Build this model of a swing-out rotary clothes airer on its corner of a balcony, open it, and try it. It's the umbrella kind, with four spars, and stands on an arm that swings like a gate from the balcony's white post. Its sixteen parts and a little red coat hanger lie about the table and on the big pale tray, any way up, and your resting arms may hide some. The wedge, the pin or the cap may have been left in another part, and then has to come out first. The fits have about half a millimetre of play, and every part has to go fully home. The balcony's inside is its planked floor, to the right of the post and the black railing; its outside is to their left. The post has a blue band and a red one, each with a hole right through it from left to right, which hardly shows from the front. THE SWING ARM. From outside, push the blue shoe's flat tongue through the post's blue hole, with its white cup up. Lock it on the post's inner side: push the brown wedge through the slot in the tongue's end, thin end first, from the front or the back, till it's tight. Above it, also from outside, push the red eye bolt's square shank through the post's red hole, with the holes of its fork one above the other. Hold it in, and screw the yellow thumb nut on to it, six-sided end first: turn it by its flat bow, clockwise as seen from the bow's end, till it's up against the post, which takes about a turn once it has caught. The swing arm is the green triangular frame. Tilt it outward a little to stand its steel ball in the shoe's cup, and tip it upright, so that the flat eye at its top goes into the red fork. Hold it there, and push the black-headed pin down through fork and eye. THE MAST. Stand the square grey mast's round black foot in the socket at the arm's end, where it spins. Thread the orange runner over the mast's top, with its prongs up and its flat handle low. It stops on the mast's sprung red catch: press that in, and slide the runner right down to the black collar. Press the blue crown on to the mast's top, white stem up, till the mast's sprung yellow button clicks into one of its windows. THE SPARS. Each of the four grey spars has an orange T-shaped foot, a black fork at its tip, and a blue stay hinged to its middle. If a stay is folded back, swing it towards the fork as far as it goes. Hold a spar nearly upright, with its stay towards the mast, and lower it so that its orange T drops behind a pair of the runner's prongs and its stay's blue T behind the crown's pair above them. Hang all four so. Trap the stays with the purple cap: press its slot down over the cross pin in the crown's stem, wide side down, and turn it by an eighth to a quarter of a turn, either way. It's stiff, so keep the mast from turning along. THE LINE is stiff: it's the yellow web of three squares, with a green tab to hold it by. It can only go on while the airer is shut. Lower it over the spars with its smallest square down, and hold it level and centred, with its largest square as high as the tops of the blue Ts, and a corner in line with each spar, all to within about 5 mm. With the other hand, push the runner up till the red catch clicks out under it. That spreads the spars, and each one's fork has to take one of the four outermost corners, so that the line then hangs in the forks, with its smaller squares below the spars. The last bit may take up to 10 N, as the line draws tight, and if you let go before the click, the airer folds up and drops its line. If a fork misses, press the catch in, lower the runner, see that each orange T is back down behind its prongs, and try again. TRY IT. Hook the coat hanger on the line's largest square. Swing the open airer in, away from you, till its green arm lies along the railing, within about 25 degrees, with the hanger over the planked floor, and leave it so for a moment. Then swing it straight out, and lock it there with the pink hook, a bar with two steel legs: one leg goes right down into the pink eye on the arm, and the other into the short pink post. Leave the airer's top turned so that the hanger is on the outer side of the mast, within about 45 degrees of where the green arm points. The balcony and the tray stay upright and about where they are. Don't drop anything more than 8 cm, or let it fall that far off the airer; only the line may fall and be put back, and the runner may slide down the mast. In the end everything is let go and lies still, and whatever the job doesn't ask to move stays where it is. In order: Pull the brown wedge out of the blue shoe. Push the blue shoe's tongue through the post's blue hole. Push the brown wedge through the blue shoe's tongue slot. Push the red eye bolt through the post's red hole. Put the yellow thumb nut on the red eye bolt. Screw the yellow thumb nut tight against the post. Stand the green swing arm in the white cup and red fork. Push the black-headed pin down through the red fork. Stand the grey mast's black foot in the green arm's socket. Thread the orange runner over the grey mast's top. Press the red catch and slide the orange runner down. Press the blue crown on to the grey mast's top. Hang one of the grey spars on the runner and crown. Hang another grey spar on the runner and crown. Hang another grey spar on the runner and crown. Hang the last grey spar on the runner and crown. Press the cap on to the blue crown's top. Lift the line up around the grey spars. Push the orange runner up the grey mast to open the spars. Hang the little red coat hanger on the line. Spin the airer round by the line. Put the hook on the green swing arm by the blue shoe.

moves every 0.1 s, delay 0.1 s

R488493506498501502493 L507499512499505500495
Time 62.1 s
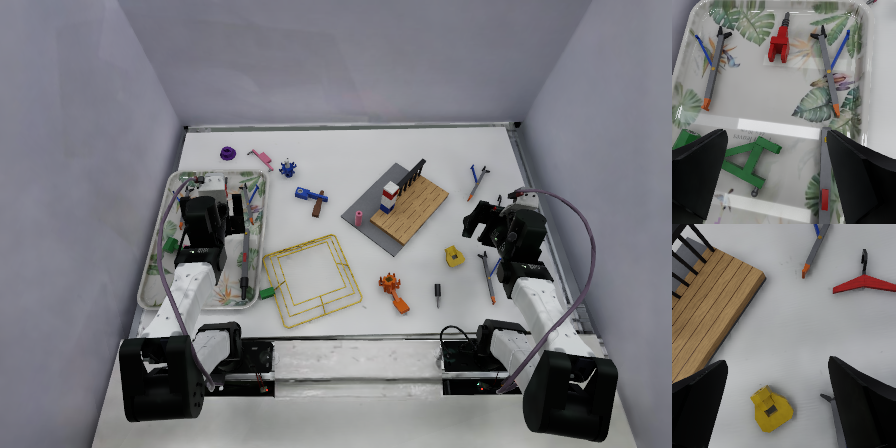C560 R595711377500542591598518491084 L425710381477546586597515518083

R476486511495501504493 L514497525497509500495
R476484512495501505494 L514496526498509500500
R473474515496504505489 L519493533499512499493
R473475512495507505490 L524494535500515499494
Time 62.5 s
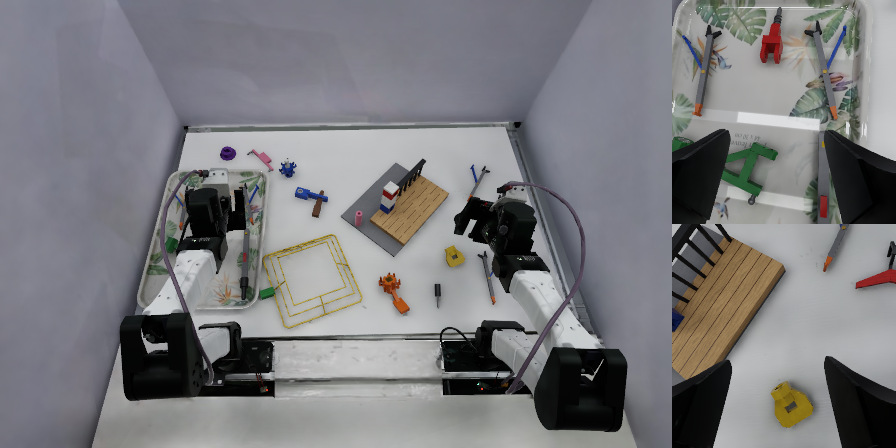C560 R588711379496547588598520493076 L426712385480551584598515514078

R468475511494507504493 L527496539499517498495
R464474509494507504490 L527499539499517498494
R467476506494509503491 L526497535501516498494
R469477503494509502493 L525496532502515498495
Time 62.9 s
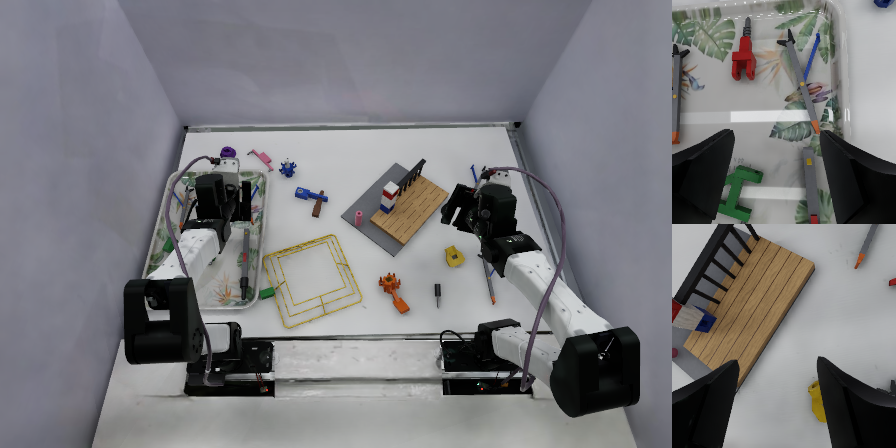C560 R576705381495553585597523491062 L431716394491557582599514501070

R468476500496509500490 L525496531503514498493
R469476499498509499491 L524497531503514498494
R470477497499509499493 L522496529503513498500
R469478501500509498492 L521496527504512498500
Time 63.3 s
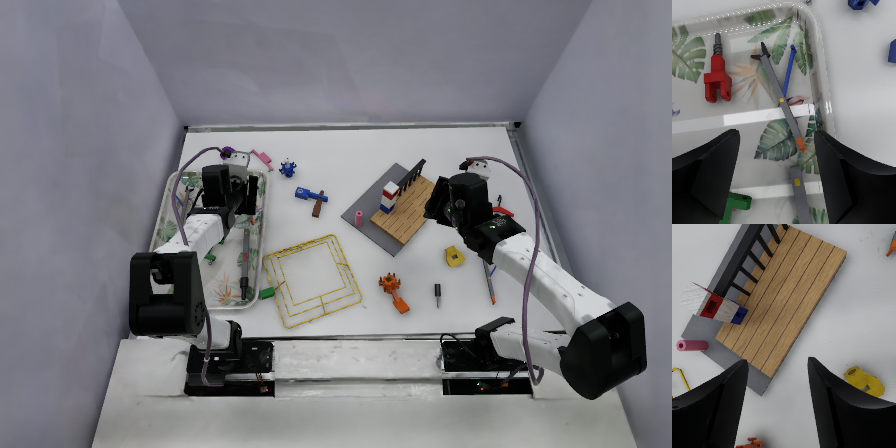C560 R562700381496558582597522489050 L436719400501560580599512490063

R468479504501509498492 L521496525504511498500
R468481507501509497495 L520496523504510499500
R467484511502508497500 L518497520504510499500
R468486516503509497500 L516497518503509499500
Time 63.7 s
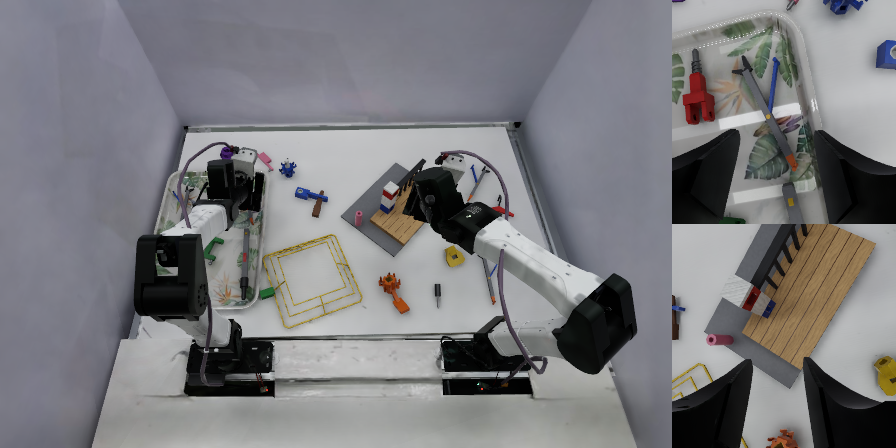C560 R550697381499559580597519486042 L440722405508562578598510482063

R469487517503508497500 L515496516503508498500
R468492520504507498500 L513493514504506498500
R468494521504506498500 L511491511504505499500
R470496521505506498500 L510490509505504499500
